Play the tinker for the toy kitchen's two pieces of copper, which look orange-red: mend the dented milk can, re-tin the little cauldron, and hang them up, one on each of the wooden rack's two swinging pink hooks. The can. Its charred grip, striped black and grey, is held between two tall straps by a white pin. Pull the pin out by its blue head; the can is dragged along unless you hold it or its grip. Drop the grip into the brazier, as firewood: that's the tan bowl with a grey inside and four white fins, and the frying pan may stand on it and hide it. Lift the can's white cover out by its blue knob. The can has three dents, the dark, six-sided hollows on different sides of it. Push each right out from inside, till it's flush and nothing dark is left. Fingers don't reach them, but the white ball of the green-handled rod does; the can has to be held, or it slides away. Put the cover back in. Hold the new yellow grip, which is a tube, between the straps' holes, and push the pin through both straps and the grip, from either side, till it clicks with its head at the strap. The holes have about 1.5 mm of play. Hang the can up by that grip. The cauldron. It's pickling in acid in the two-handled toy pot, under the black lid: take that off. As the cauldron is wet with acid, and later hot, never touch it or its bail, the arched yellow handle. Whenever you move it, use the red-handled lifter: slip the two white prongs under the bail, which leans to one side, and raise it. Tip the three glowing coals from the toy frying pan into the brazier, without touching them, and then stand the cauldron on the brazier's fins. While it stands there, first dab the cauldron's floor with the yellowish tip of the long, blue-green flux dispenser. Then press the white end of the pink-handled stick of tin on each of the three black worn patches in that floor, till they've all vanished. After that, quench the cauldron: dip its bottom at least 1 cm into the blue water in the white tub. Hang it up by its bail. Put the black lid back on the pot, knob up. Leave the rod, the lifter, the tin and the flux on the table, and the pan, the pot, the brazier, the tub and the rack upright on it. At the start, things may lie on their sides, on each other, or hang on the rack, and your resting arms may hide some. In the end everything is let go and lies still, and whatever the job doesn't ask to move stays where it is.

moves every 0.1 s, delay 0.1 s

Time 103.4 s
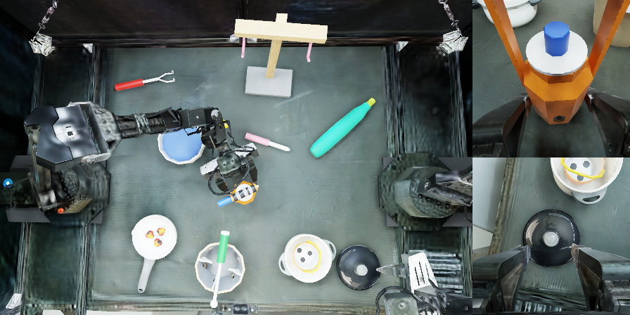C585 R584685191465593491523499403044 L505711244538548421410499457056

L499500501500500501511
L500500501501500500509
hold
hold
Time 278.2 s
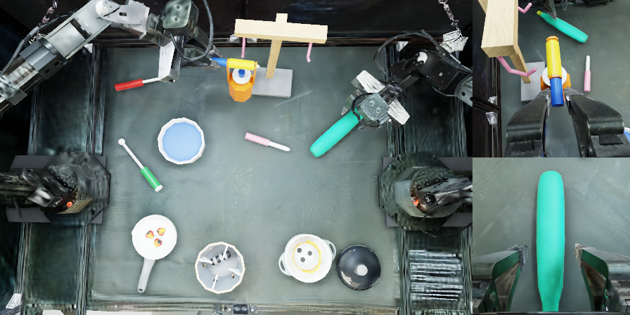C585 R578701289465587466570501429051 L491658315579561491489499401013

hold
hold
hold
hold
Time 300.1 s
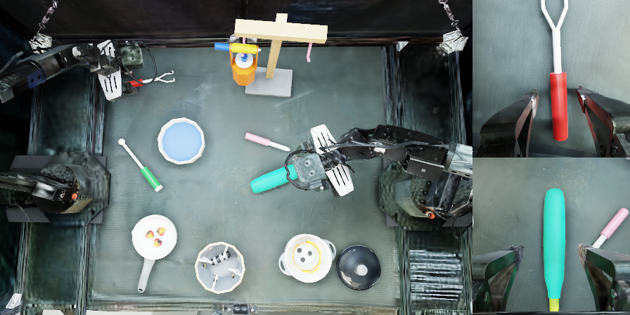C585 R540687253456587479543500410058 L422717325530595507523501403042

R499497505 L502501499
R499497504 L501501498
R500499502
hold
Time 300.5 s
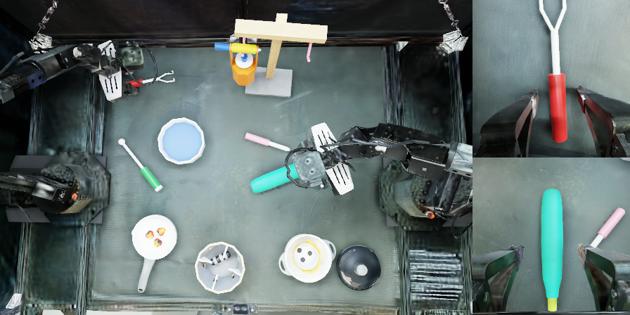C585 R540686254455587480542501409058 L423717325530595507522501402042

hold
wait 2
L500499501500500500460
L500499501500500500460
L500499501500500500473
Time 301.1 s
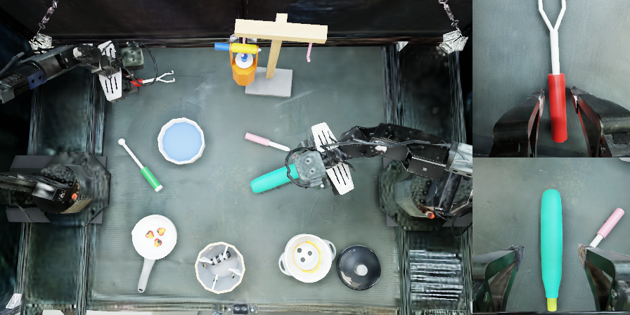C585 R540686254455587480542501409058 L423717325530595507522501402023

L500499501500501500484
L500499501500500500484
L500499501500500500484
hold
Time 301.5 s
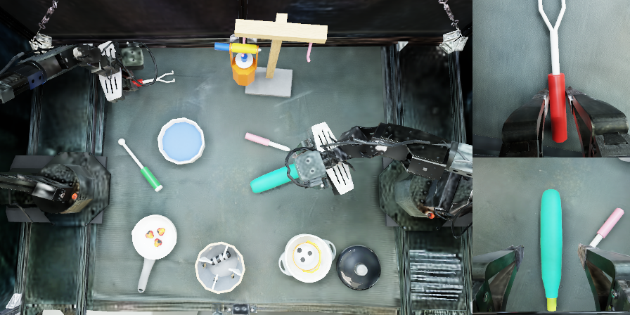C585 R540686254455587480542501409058 L423717325530595507521501402018

hold
hold
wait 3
L499485500
L498469500
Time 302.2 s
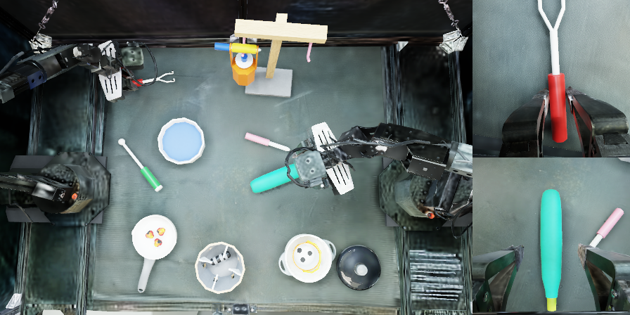C585 R540686254455587480542501409058 L423717325529595506521500402018

L507452497498497500490
L516443496496493501490
L529447490493490502490
L536454486491488504490
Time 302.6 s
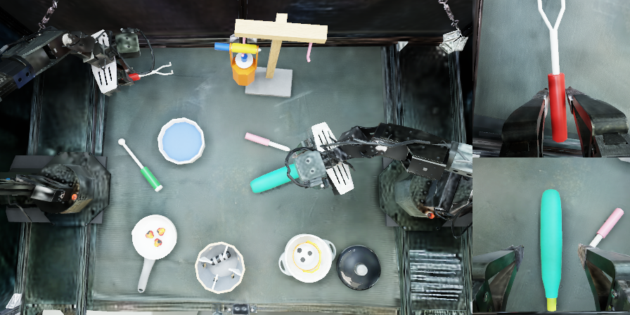C585 R540686254455587480542501409058 L426702323528596503528495404018

L538459483492486506490
L537462482493485507490
L534468481494484507490
L531474481495484508490
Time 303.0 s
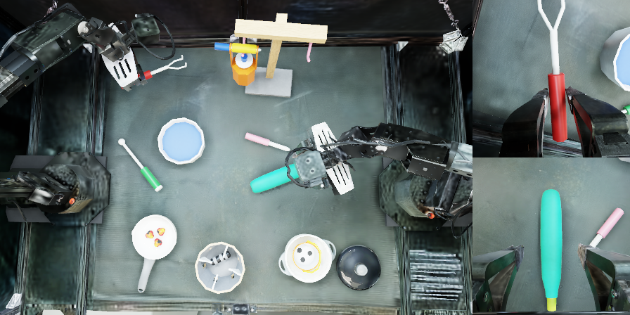C585 R540686254455587480542501409058 L438688317520598497548487413018

L520485488497490506490
L519488487499489506490
L521488485499484507490
L526489481500482508490
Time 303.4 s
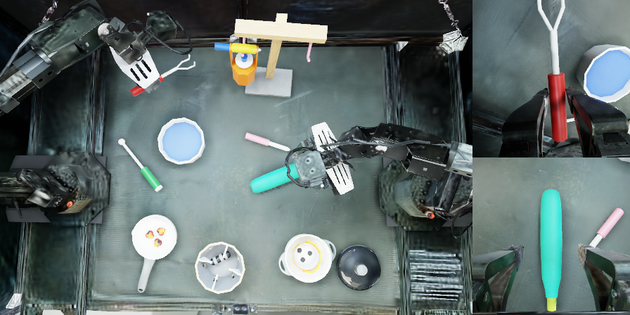C585 R540686254455587480542501409058 L446682311512599495564488424018

L528492479501482508490
L527494479502482507490
L527496480503481507490
L526499479504481506490
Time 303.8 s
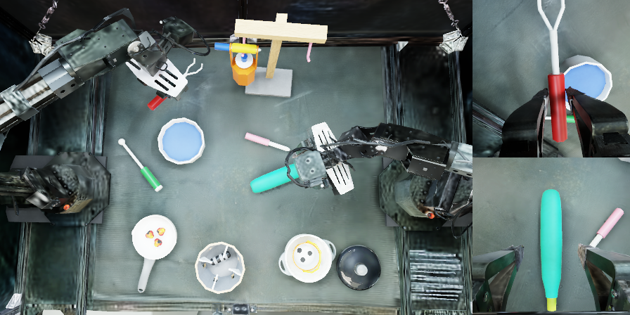C585 R540686254455587480542501409058 L456679302503600497582496443018

L527501479505481506490
L526503478506481505490
L526505477507482504490
L527509476508482503490
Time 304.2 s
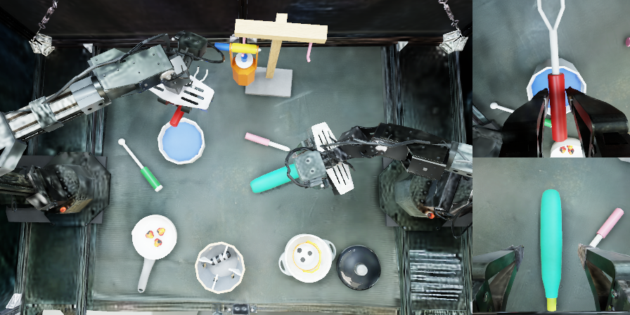C585 R540686254455587480542501409058 L466680294495600502594505466018

L527511475509481502490
L525514475509482501490
L524517475509483500490
L517512483507489500490
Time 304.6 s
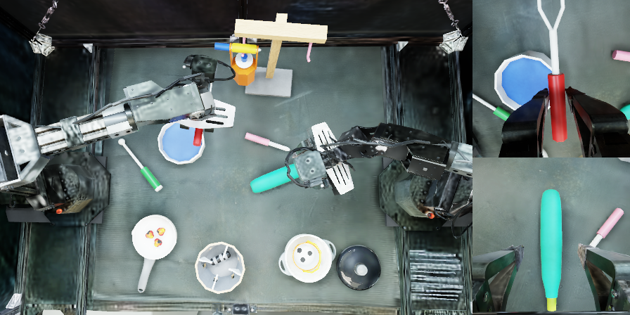C585 R540686254455587480542501409058 L475686284490599510599511492018

L516513483507490499490
L516516481508488498490
L516517480508489498490
L516520476508490498490
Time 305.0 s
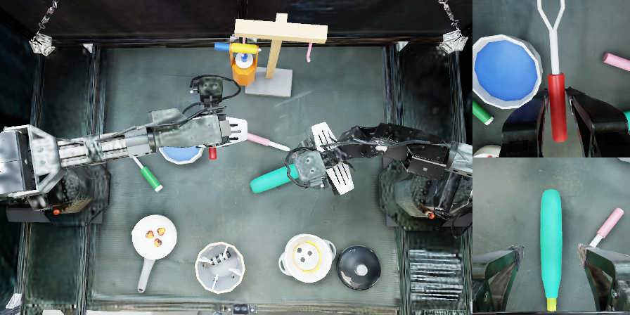C585 R540686254455587480542501409058 L482692276488598517599510509018

L515522476508489497490
L514522477508489496490
L510526479507491497490
L507527483506493498490
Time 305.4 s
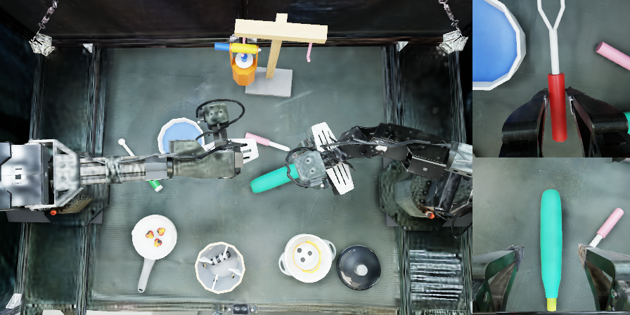C585 R540686254455587480542501409058 L488700267489597523597505524018

L504526487505495498490
L502519492504497499490
L499517497
L498515500
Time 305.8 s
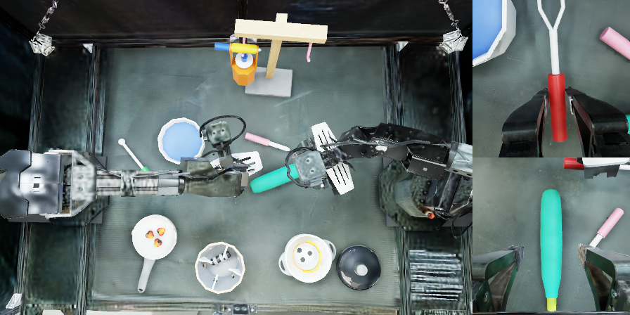C585 R540686254455587480542501409058 L491708262490596527595501531018

L496515502
L496512502
L496511502
L497509502
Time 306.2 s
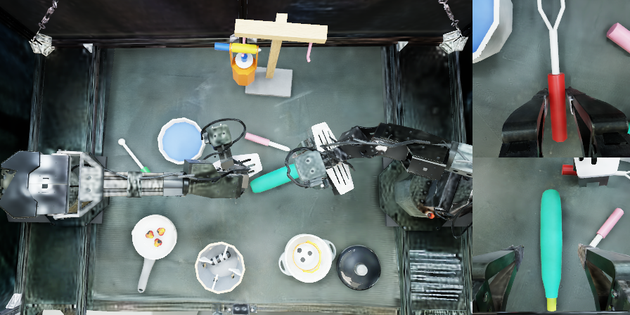C585 R540686254455587480542501409058 L491713262490596528595501531018

L496509502
L496508501
L496507501
L496505501
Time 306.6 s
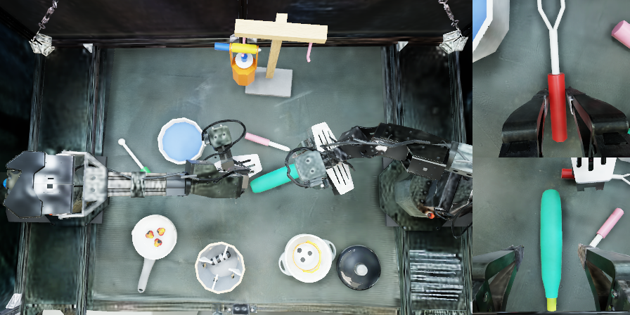C585 R540686254455587480542501409058 L491716262490596528595501531018

L496501501
L496500502
L497500501
L498499501
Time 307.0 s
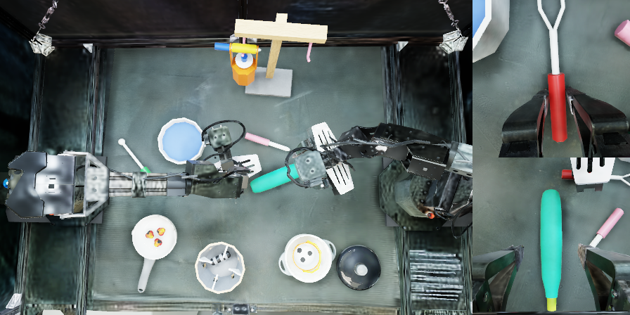C585 R540686254455587480542501409058 L490717262490595528595501531018

hold
L499498501
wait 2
L500498501500500499534
L500499500500500500534
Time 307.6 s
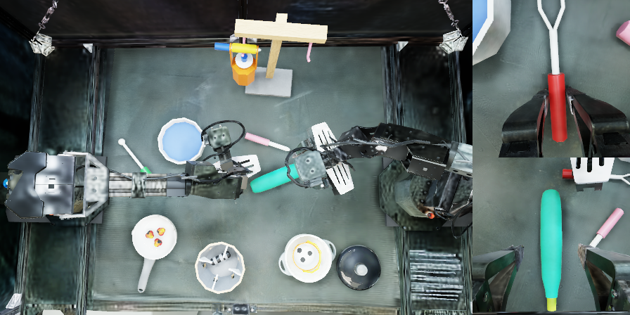C585 R540686254455587480542501409058 L490717263489595529595502531021

L501499500500500500526
L501498501500500499507
L502498501
L502498500
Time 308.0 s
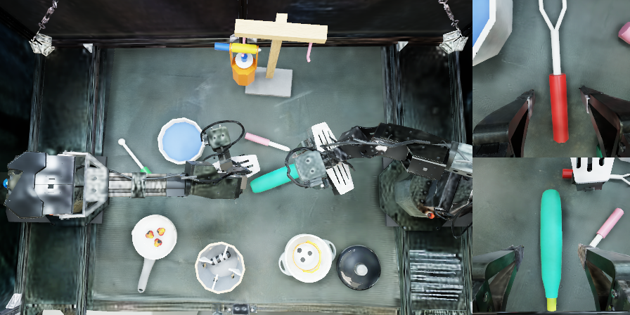C585 R540686254455587480542501409058 L490717263489595529595502531050

hold
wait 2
L501485499
L500471498
L500458485499501499500
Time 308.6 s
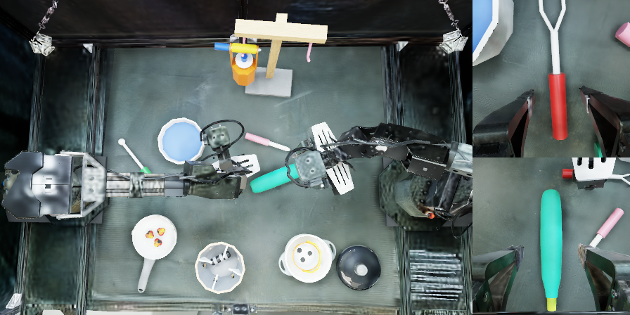C585 R540686254455587480542501409058 L490715263489595529595501531050

L498453472498503499500
L495464462498506499500
L492477459498507499500
L491485459497507499500
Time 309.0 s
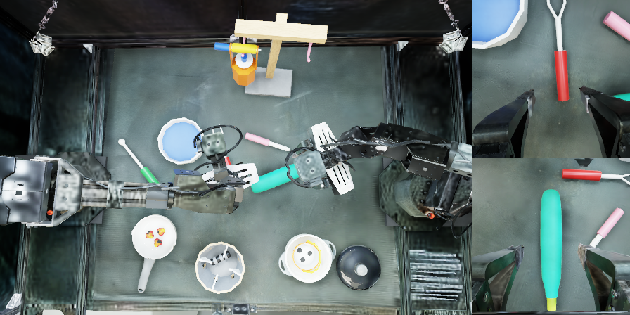C585 R540686254455587480542501409058 L489701254492596528596500528050

L492493473498504500500
L489495474498504500500
L486494471498504500500
L484492464497505500500
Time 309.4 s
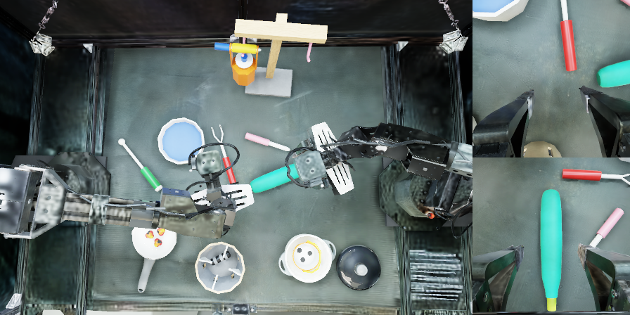C585 R540686254455587480542501409058 L486696243496597526598499522050

L489496472498504501500
L486497474498504501500
L482497471498505501500
L478496465498506501500
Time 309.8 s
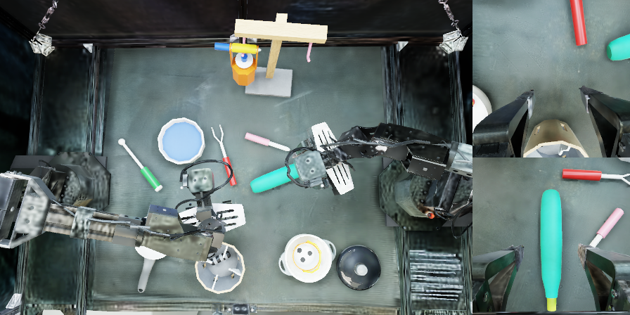C585 R540686254455587480542501409058 L482693233498597523599498517050

L485499474498505501500
L483501475498505501500
L479501475498505501500
L475500467497506501500
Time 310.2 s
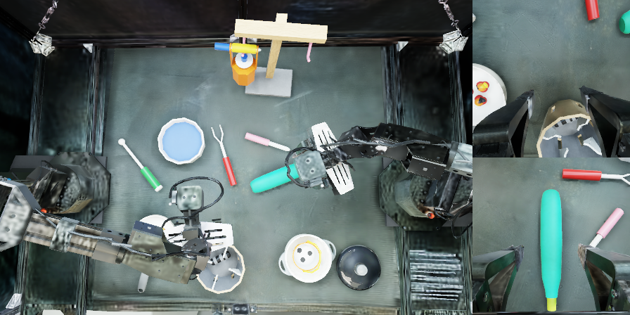C585 R540686254455587480542501409058 L476691224499598521599498511050

L482502474498505501500
L480505478498505502500
L476506476498505502500
L471506471497507501500
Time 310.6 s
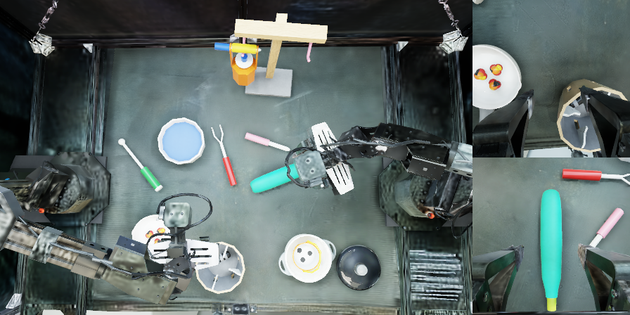C585 R540686254455587480542501409058 L469691215501598518600498504050

L479506478498505501500
L478508481498505502500
L474511480498506502500
L468512475498507502500
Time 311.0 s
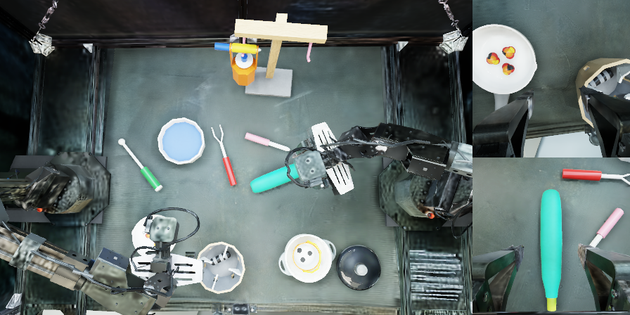C585 R540686254455587480542501409058 L461691207502599515600498498050

L477510481499505502500
L475510483499505503500
L472512484499505503500
L469513482498506503500
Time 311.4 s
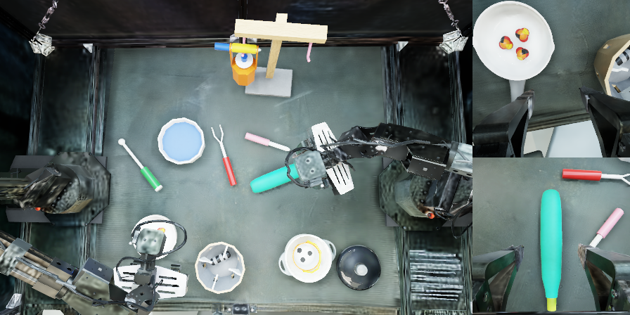C585 R540686254455587480542501409058 L453693200502599512600499491050

L473512485499505503500
L478510490499504502500
L481510493499503502500
L482510493500503502500
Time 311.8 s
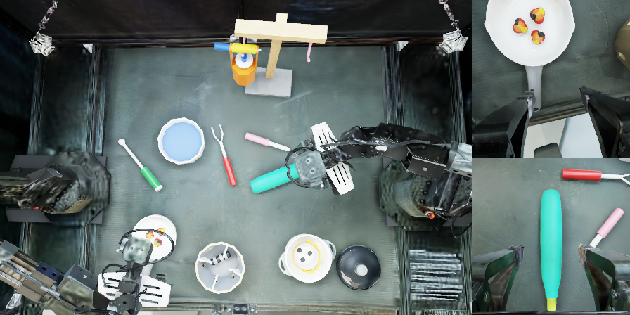C585 R540686254455587480542501409058 L444695195502600509599499485050

L485509495500502502500
L487509496500502502500
L489508496
L489509497501502503500
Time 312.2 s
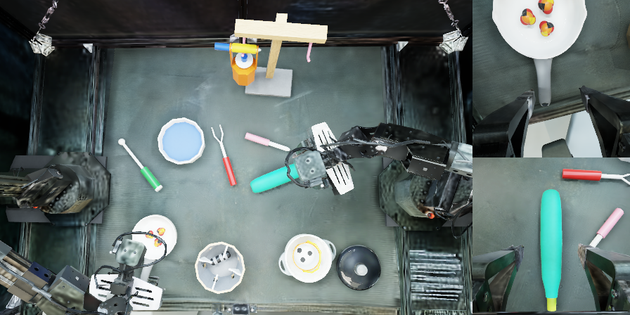C585 R540686254455587480542501409058 L440696193503600508598499482050

L489509497501502503500
L489508498501501503500
L491507498
L494507499
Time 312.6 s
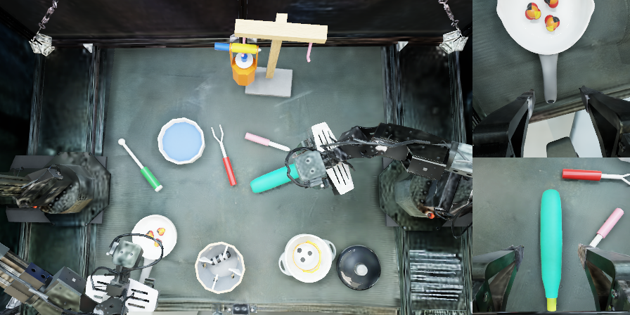C585 R540686254455587480542501409058 L437697192502600507598500481050

L496507500
L497507500
L497506500
L497506500
L497506500
L497506500
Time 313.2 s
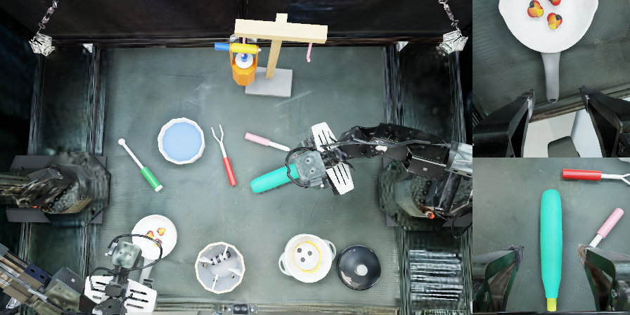C585 R540686254455587480542501409058 L437697192501600507598500481050

L499503500
hold
hold
hold
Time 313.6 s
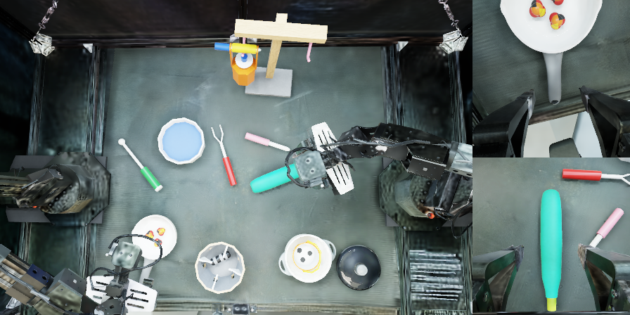C585 R540686254455587480542501409058 L436698192500600508598502480050

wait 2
L501511501500501500500
L500521500
L501521501
L500519502
L501516501
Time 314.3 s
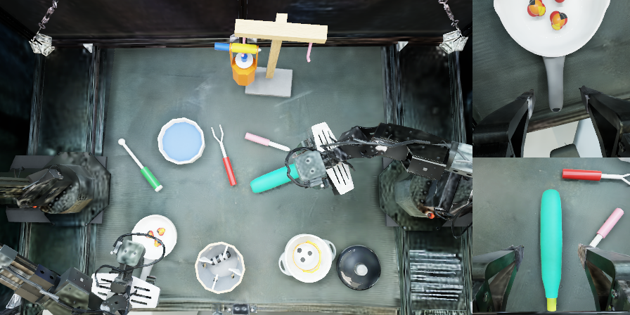C585 R540686254455587480542501409058 L436704192500600508598502480050

L501515501
L501511501
L500510502
L501509501
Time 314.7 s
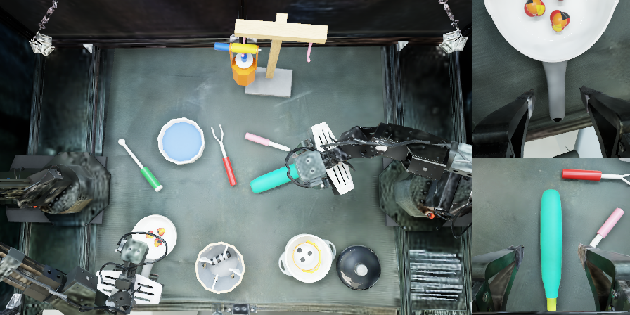C585 R540686254455587480542501409058 L436709192500600508598502479050

L501509501
L501508501
L501507502
L501503502
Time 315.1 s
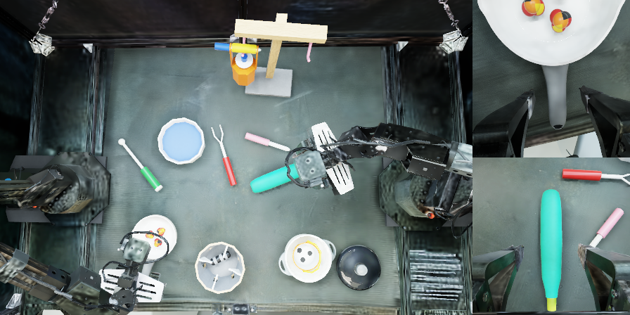C585 R540686254455587480542501409058 L436712192500600508598502479050

L500502502
L500501502
L500500502
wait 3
L501500501500500499460
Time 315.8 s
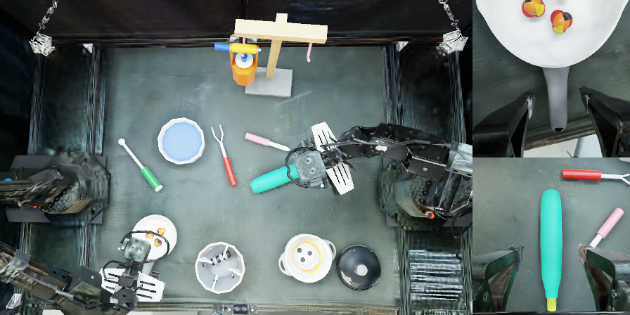C585 R540686254455587480542501409058 L436713192500600508598502479050

L501500500500500499460
L500500499500500500464
L500500500500500500477
L501499499499500500477
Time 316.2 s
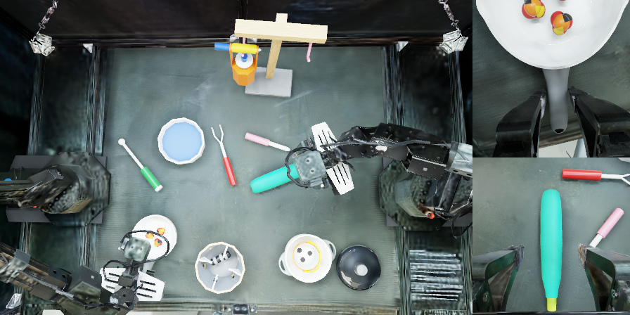C585 R540686254455587480542501409058 L436713192500600509598501479024

L500500499500501500477
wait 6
L501483500
L501467500
L505448495496504498490
L507439491493507497490
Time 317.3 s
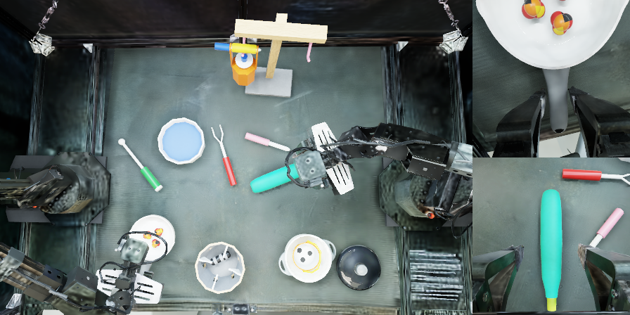C585 R540686254455587480542501409058 L436706192500600509597502478024

L511443486489512496490
L514452486488515495490
L516460484486516494490
L515465483486516495490
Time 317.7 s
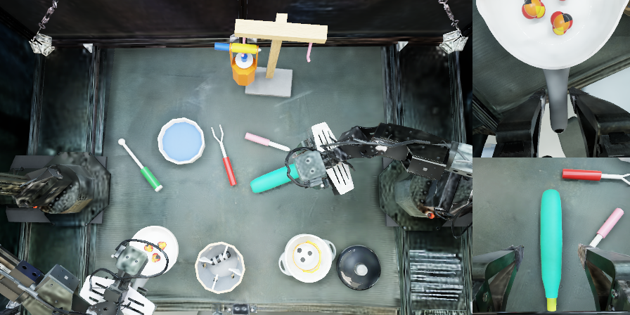C585 R540686254455587480542501409058 L438689188504600496592495461024

L516468482486516495490
L517468482485516495490
L519471483485515494490
L520474484485515493490
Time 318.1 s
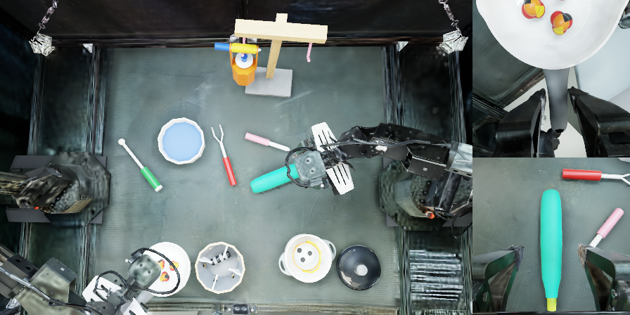C585 R540686254455587480542501409058 L443679182505598479581483443024

L524481484485515493490
L525488485485516494490
L530493487485515495490
L533492489484514494490
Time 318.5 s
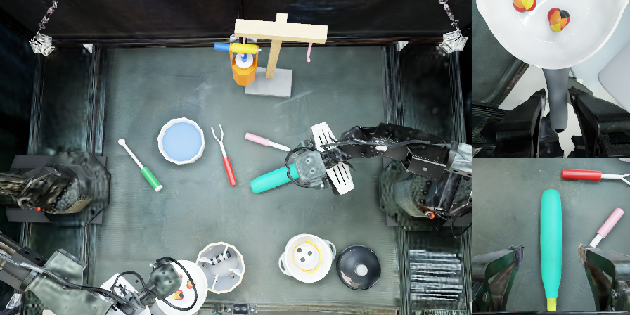C585 R540686254455587480542501409058 L449674177505592461564467431024

L532492492482512496490
L528493495481511497490
L522492500479508499490
L517491505478505500490
